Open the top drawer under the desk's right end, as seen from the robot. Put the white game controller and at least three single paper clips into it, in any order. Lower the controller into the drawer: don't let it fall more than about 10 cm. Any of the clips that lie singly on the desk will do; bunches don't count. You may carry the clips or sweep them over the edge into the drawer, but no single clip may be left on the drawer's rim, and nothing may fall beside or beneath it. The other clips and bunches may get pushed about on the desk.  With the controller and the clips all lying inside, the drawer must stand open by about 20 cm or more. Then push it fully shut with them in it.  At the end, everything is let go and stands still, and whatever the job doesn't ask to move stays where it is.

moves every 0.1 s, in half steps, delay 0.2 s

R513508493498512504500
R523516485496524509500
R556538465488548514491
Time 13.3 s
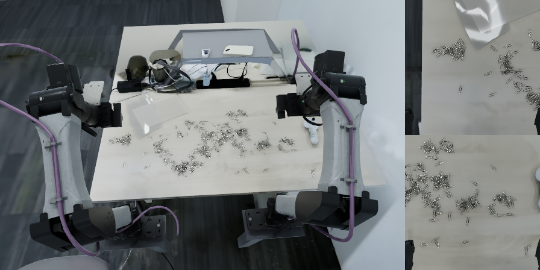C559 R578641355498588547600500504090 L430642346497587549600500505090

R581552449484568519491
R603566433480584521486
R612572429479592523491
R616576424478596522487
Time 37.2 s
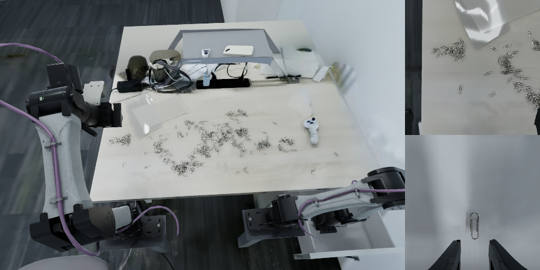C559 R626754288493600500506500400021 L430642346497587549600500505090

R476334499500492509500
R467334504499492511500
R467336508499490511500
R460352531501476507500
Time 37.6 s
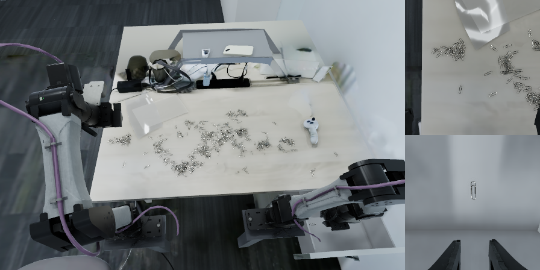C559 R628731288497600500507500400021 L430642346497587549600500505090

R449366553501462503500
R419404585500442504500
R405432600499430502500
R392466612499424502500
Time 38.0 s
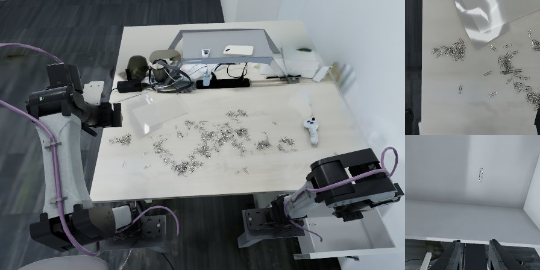C559 R623708298501600500528500404021 L430642346497587549600500505090

R383490609498424504500
R379502607497426505500
R386504611499428502500
R391502611500428500500
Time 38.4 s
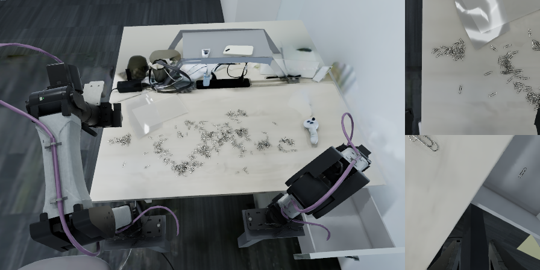C559 R605706319499600500570500428021 L430642346497587549600500505090

R393504614500428500500
R402502619503432499500
R410496625508434497500
R424494612510444498500
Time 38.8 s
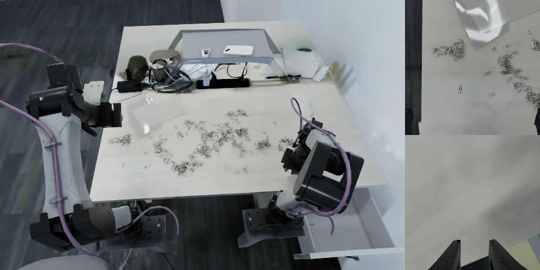C559 R588708334498600495592500461021 L430642346497587549600500505090

R434494596509454500500
R456494570507468499500
R470494552506476501500
R485494530504484500500
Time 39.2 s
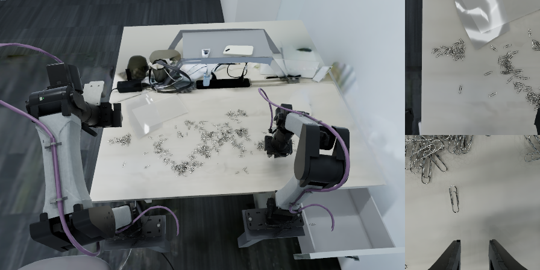C559 R576708349500600497599500486021 L430642346497587549600500505090

R492494521504490500500
R496494513504492500500
R496492512504494500500
R496492512504494500500
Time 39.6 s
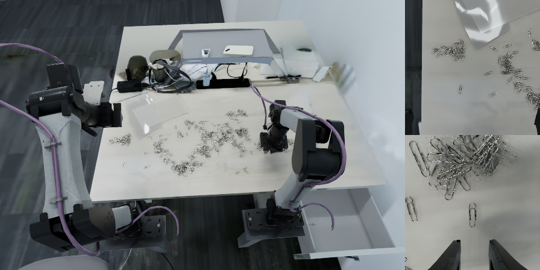C559 R575708351500600497600500490021 L430642346497587549600500505090

R496492512504494500500
R496494512504496500500
R498494508
R499496506
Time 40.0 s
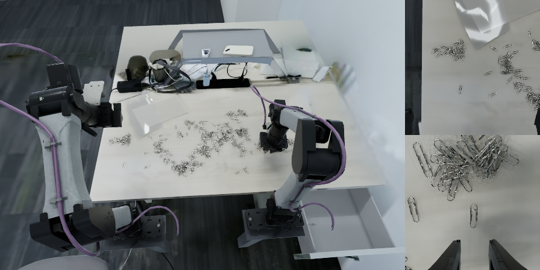C559 R575708352500600498600500492021 L430642346497587549600500505090

R500498504
R500498504
hold
hold
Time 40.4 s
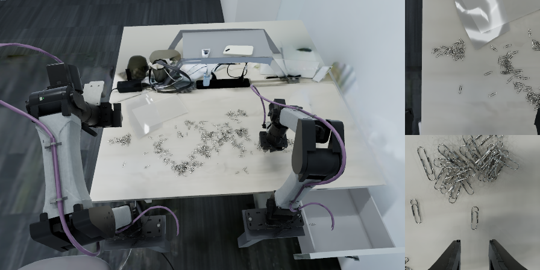C559 R575708353500600498600500493021 L430642346497587549600500505090

hold
R501510507504504500500
R500520513509506500500
R502540501504508500500
R501560480497510501500
R501562471493510501500
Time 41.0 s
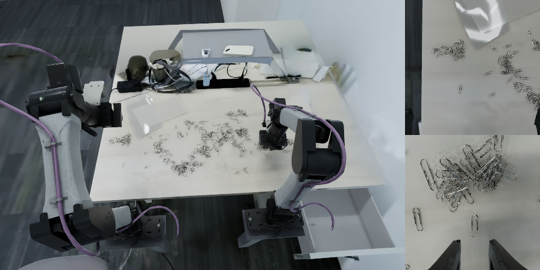C559 R575709355500600503600500492021 L430642346497587549600500505090

R501554476493508501500
R501540485496508500500
R500534487496506500500
R500528482495506502500
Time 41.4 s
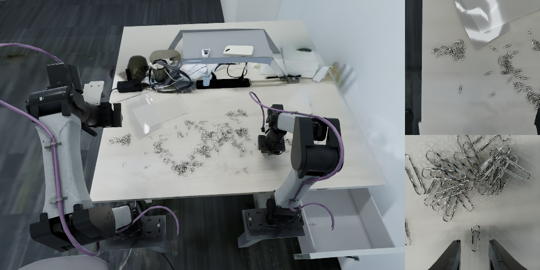C559 R575715353500600502600500490021 L430642346497587549600500505090

R501522480493506501500
R501518480493504501500
R501516480493504501500
R499516479493504501500
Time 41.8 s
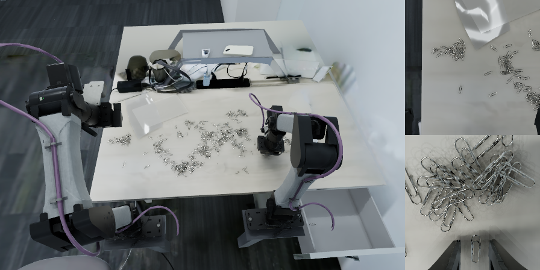C559 R575717353500600502599500490021 L430642346497587549600500505090

R499516479493504501500
R501514480493504501480
R500508487496504500480
R502508487496502500495
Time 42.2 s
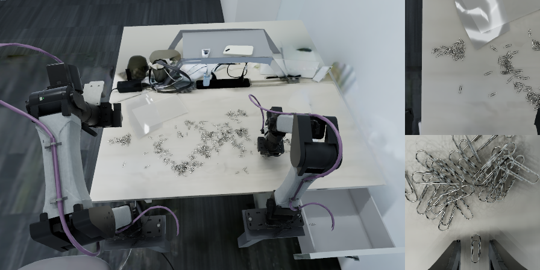C559 R574718352499600501599501489006 L430642346497587549600500505090

R501508489
R502508487
R501508489
R501508489
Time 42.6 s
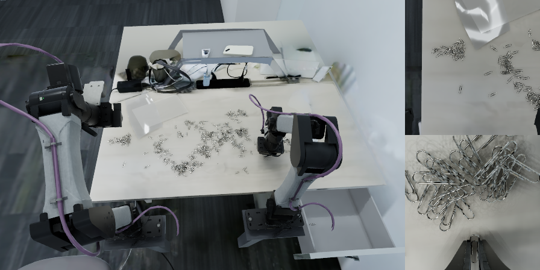C559 R574718352499600500599501488006 L430642346497587549600500505090

R501508489
R501508489
R501508489
R499508488
R499508488
R501508489
R501508489
R501508489
R499508488
R501508489
R501508489
R501508489
R500492478491500500496
R499474466487500500496
R517450466491510500496
R535424475498520499496
R578426470505542498496
R611440457508560497496
R634462438505572498496
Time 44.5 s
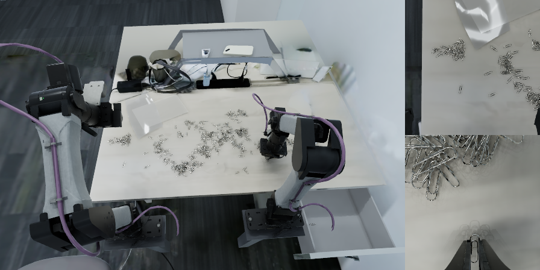C559 R579712347499600497598500479006 L430642346497587549600500505090

R639476420501578498496
R639482415500578500496
R640480418503580499496
R631478409504574497496
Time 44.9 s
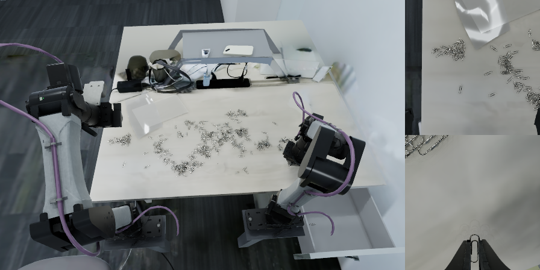C559 R602710334498600498578500438006 L430642346497587549600500505090

R624478401503568495496
R608480387504556493496
R595480373504548491496
R585492366505542485496
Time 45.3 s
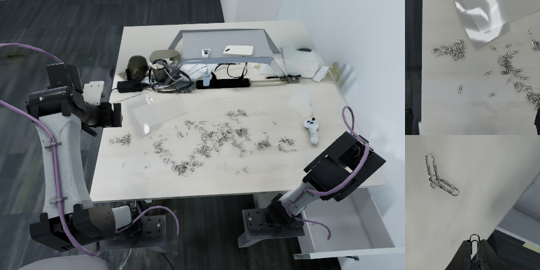C559 R621709315497600499543500410006 L430642346497587549600500505090

R583504362505538478496
R570548383504530475496
R560586403501522476496
R544626444500510482496
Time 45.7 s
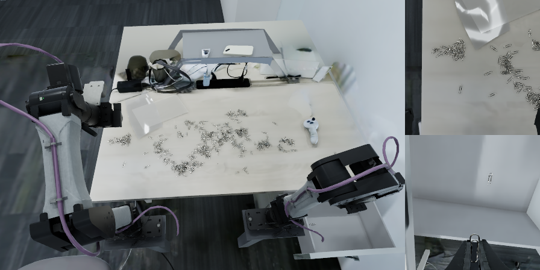C559 R631712292501600501514501401006 L430642346497587549600500505090

R543642472499504484496
R540646491499500484496
R538644495499500484496
R537624498499500484496
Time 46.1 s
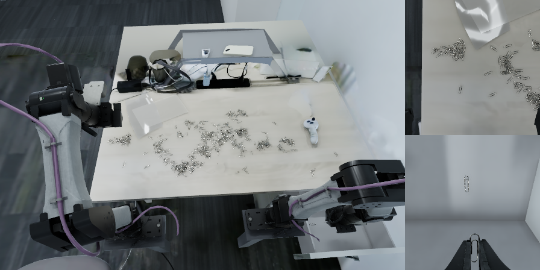C559 R628737285496600501506501400006 L430642346497587549600500505090

R535604497498500486496
R541568498499500484496
R543544499501500485496
R549518500499500484496
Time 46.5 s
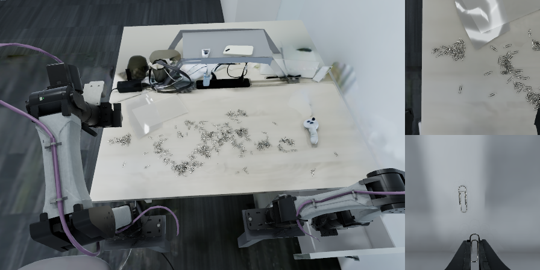C559 R624758285492600501506501400006 L430642346497587549600500505090

R544504497500500487496
R537496498499500488496
R530496499499500493496
R526496497499500493516
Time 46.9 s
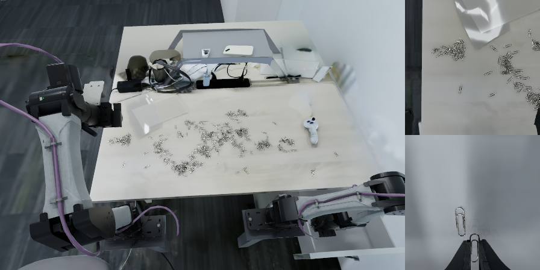C559 R627760285496600501506501400006 L430642346497587549600500505090

R526496497499500493516
R519496498500500496512
R513496500
R507496499
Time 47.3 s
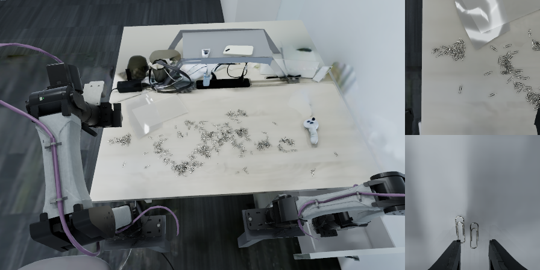C559 R629760285498600501506501400021 L430642346497587549600500505090

R503498499
hold
hold
hold
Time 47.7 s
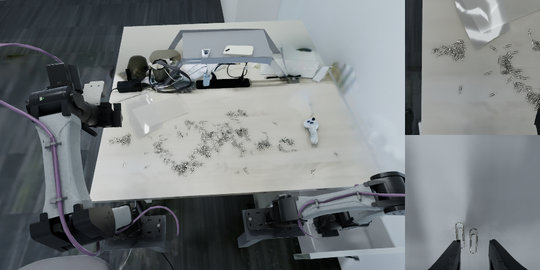C559 R630760285499600501506501400021 L430642346497587549600500505090

hold
R482482500500498509500
R462466499500498518500
R460422500500496518500
R460386500500494518500
R464354500499492515500
R467342499500494513500
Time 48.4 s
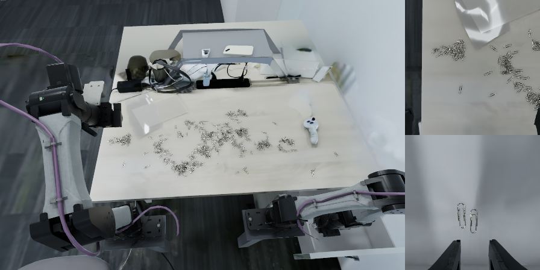C559 R628750285495600501506501400021 L430642346497587549600500505090

R460342504500492513500
R459344511500492513500
R448358532500480509500
R438370552499470506500
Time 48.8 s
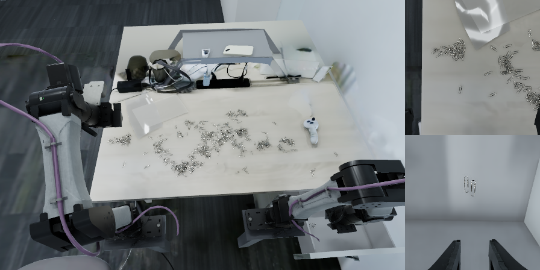C559 R629724285498600501508501400021 L430642346497587549600500505090

R409410584499452506500
R392442600499442506500
R378476609499440506500
R368500606497442510500
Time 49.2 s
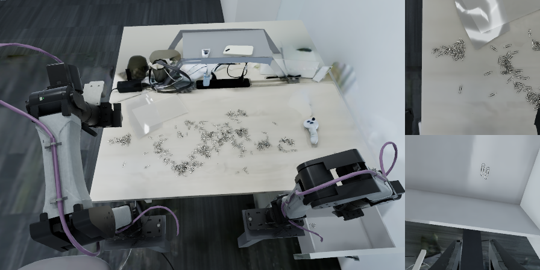C559 R621705297503600501531500405021 L430642346497587549600500505090

R371510605496446507500
R378510604498446504500
R382508606499446502500
R384508607500446500500
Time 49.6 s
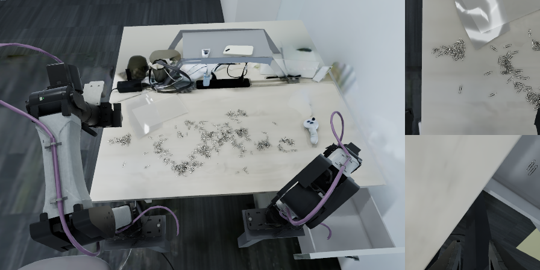C559 R600705317500600501567501426021 L430642346497587549600500505090

R386508611500444500500
R392504622503444499500
R396500627505446498500
R396500622506448501500
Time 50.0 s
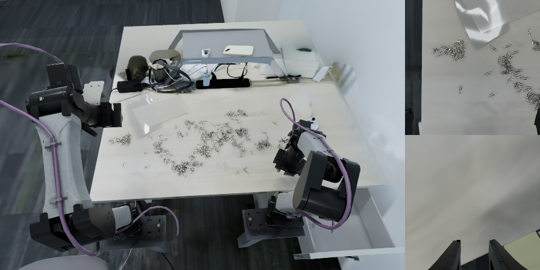C559 R580707333499600497590500456021 L430642346497587549600500505090

R409502604506456501500
R421502590504462500500
R445502564504472500500
R461502547503480499500
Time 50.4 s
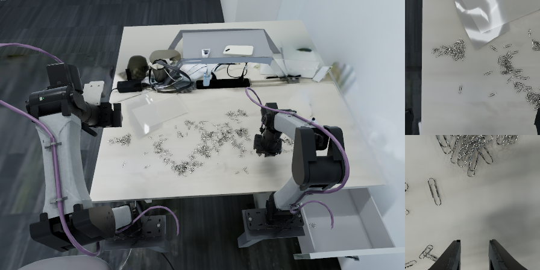C559 R565707350500600498598500481021 L430642346497587549600500505090

R478502525502488501500
R487502513500492500500
R490504506
R492502507
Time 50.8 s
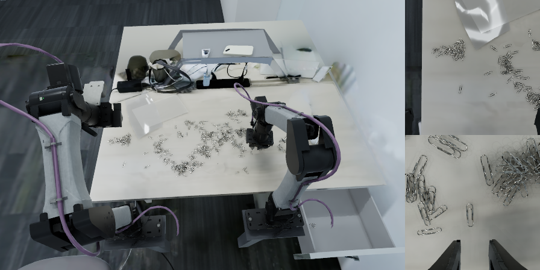C559 R561707355500600499599500488021 L430642346497587549600500505090

R492502507
R492502507
R493502505
R495502502
hold
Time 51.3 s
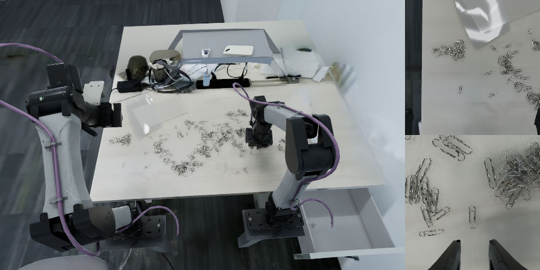C559 R560707356500600499599500490021 L430642346497587549600500505090

hold
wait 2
R500512509506502501500
R499522515510502503500
R501544503506504501500
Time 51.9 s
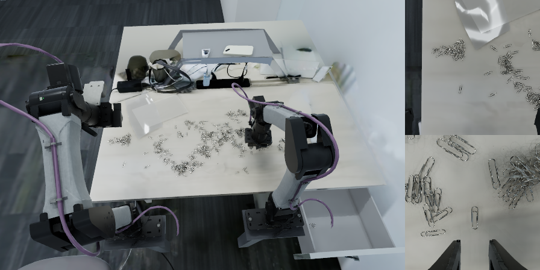C559 R560707357499600500600501490021 L430642346497587549600500505090

R505562485500504500500
R506560479
R504546487
R502532496502504501500
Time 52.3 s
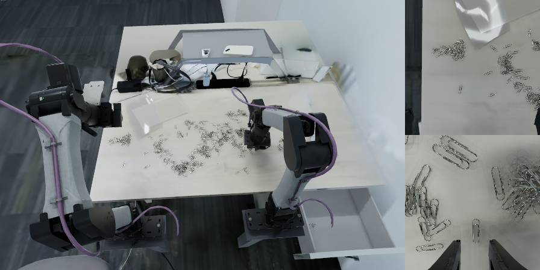C559 R560715355500600499600500490021 L430642346497587549600500505090

R503528495
R504522493
R504516488
R504510493
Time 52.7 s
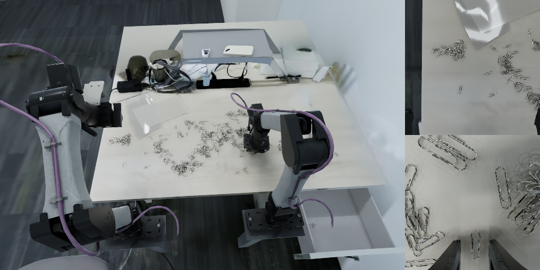C559 R560718355499600500600501490021 L430642346497587549600500505090

R504510491
R504510488
R504510488
R504508488496504500480
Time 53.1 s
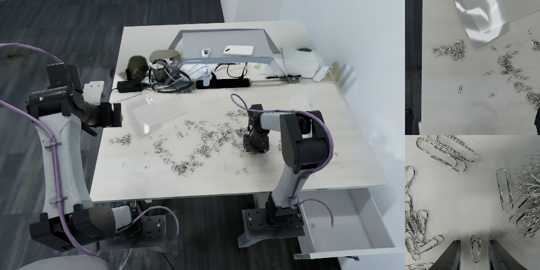C559 R560718356499600501600501490021 L430642346497587549600500505090

R504508488496504500480
R504508488496502500495
R504508488
R502508487
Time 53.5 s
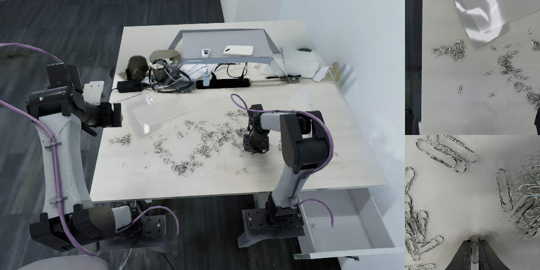C559 R560718355499600501599501490006 L430642346497587549600500505090

R502508487
R502508487
R504508488
R504508488
R502508487
R502508487
R502508487
R502508487
R504508488
R504508488
R504508488
R502508487
R502508487
R502508487
R505494478490502497496
R505478467486500497496
R520454470490506497496
R532428476497512501496
R566428475504528500496
R598440466506542501496
R624464444503554499496
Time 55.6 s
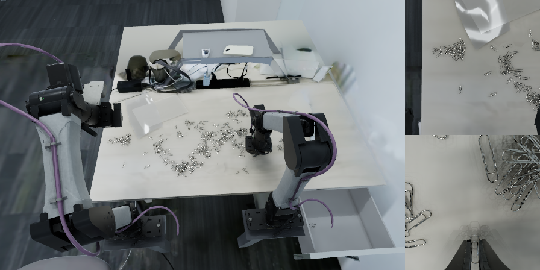C559 R567711351499600499598500481006 L430642346497587549600500505090

R634482424497558501496
R636484425500558500496
R637482432503556499496
R636482434503556499496
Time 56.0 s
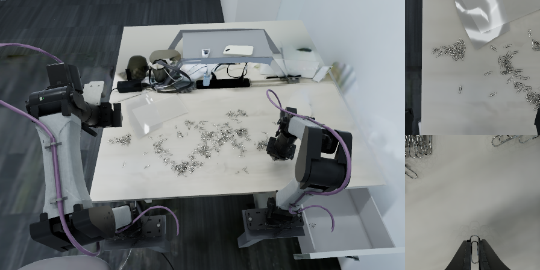C559 R590709339499600498584500446006 L430642346497587549600500505090

R636482434503556499496
R630482424503554499496
R629482422504552497496
R613482404502544496496
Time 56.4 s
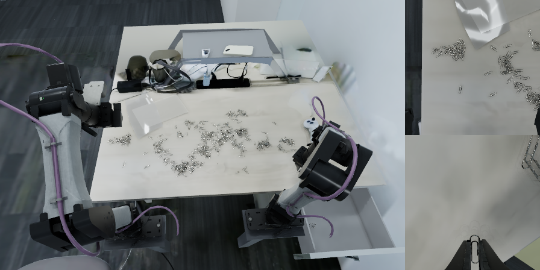C559 R609709327498600498562500421006 L430642346497587549600500505090

R599484388502538496496
R580486372504534493496
R572486366504534488496
R566508368503532481496
